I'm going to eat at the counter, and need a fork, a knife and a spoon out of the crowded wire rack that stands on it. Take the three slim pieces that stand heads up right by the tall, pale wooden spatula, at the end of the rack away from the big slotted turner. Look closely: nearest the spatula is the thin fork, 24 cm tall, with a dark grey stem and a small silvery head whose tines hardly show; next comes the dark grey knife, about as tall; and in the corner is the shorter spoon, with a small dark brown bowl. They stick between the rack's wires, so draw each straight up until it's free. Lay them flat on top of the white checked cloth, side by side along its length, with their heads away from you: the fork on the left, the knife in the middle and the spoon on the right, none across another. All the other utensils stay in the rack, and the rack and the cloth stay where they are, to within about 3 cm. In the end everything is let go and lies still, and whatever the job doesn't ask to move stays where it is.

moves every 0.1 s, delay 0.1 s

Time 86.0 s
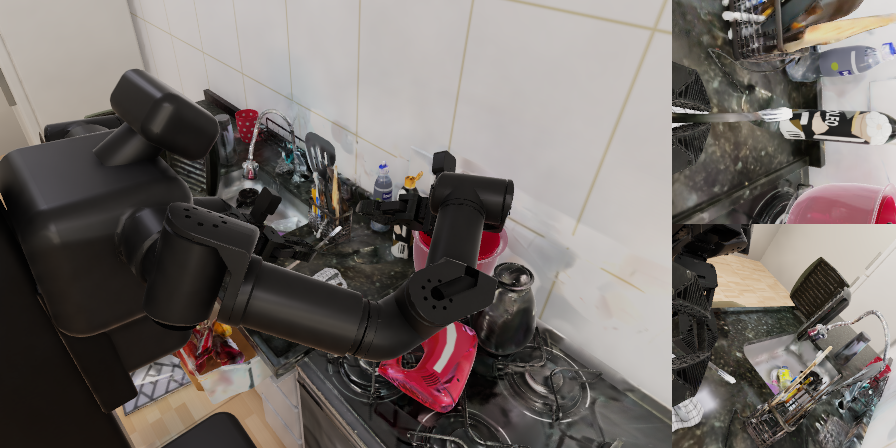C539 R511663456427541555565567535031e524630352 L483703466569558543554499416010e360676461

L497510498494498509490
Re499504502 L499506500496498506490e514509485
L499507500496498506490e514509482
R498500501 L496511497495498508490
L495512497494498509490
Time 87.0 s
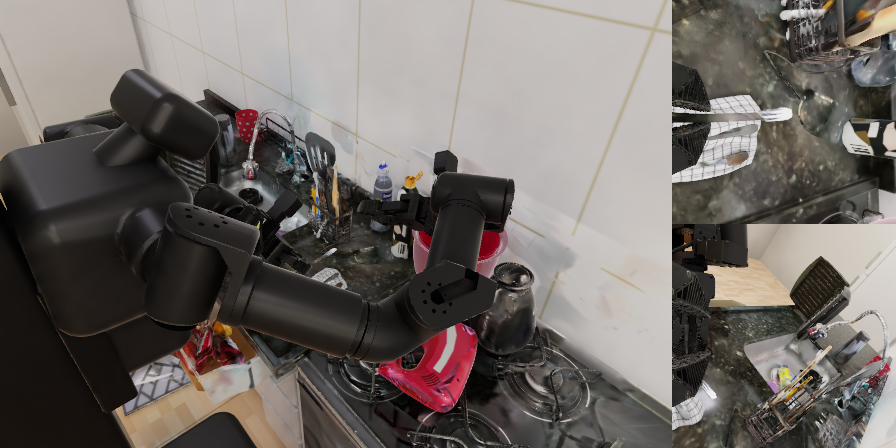C539 R511663456428542555565567535031e524630351 L479714463549580535559500419010e372681453

L500508499498499503490
L499507499498499503490
L500506499498500503490
L500504500
L502503500
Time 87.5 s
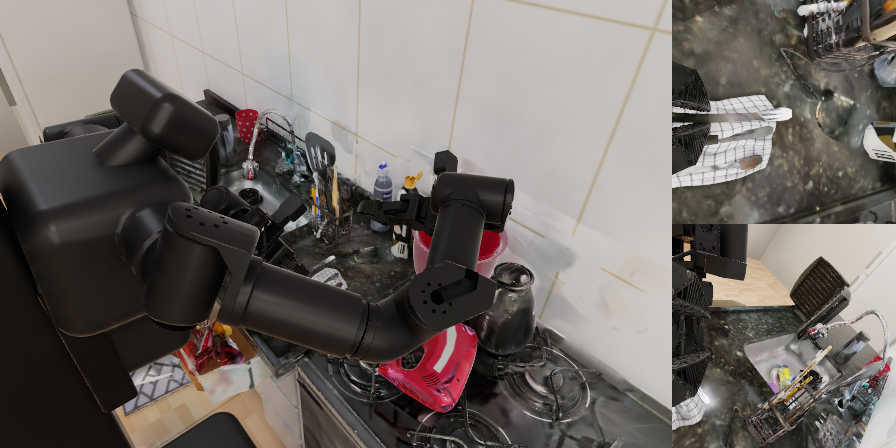C539 R511663456428542555565567535031e524630352 L478718462545583533559500420010e374682452

L501504500
L501505499
L500506498
L499506498e498498506
L499506499e498498506
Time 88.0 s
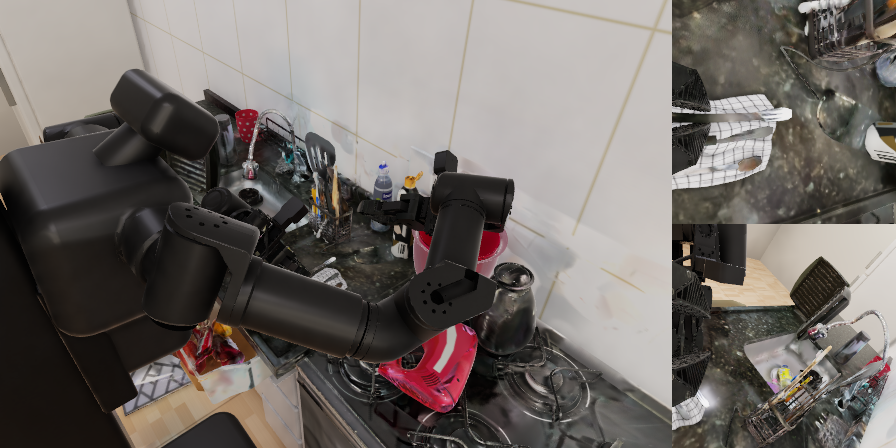C539 R511663456428542555565567535031e524630352 L478720463545583533560500420010e374681453

L500505499
L501504499
L500504499
L499505499499500501490
L499506499
